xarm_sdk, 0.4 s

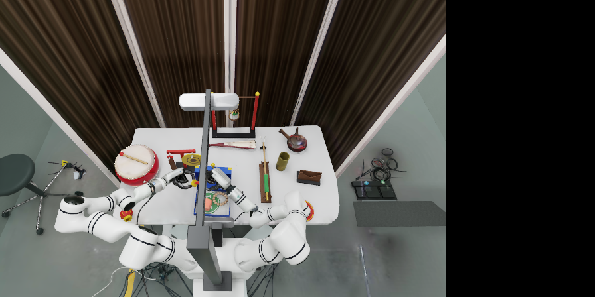R 317 96 251, -31 95 1, 81 26 52, 16, tips -8 97 112, -26 113 143, -23 74 84, -38 78 71, -54 82 61. L 323 130 223, -30 -90 -31, 95 -25 -20, 21, tips -6 95 112, 11 114 147, 15 79 82, 32 81 74, 49 84 68. Camera -158 -37 1309, 53 2 -85, 1 -100 -2
right.set_servo_cartesian([317.5, 95.7, 251.4, 88.9, -58.4, -160.7])
right.set_gripper_position(132)
right.move_thumb(-8.4, 96.6, 111.9)
right.move_index(-26.1, 112.6, 143.2)
right.move_middle(-23.4, 73.6, 84.4)
right.move_ring(-37.6, 78.0, 70.7)
right.move_little(-54.1, 82.3, 60.9)
left.set_servo_cartesian([323.5, 129.8, 222.7, -147.0, 68.3, 106.6])
left.set_gripper_position(174)
left.move_thumb(-6.1, 94.8, 112.3)
left.move_index(11.3, 114.2, 146.9)
left.move_middle(15.1, 79.5, 82.4)
left.move_ring(32.1, 80.9, 74.5)
left.move_little(49.1, 84.3, 67.6)

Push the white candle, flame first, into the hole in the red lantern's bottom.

right.set_servo_cartesian([317.6, 95.7, 252.7, 89.0, -58.5, -160.9])
right.set_gripper_position(0)
left.set_servo_cartesian([323.0, 129.7, 222.4, -146.9, 68.3, 106.2])
left.set_gripper_position(341)
left.move_thumb(-5.3, 92.9, 117.2)
left.move_index(11.3, 120.1, 148.8)
